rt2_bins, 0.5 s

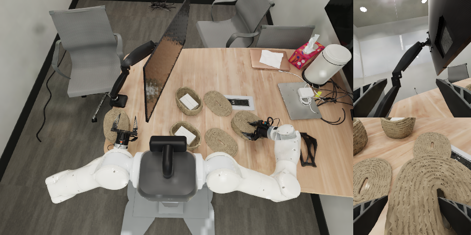R 346 -469 92, 45 55 -71, 77 -64 -1, 79. L 348 257 206, 92 -18 36, -8 -96 -26, 79. Camera -160 -29 1204, 46 0 -89, 3 -100 1

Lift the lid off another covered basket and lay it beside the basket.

0 128 128 133 129 129 128 77 128 128 128 128 128 128 0
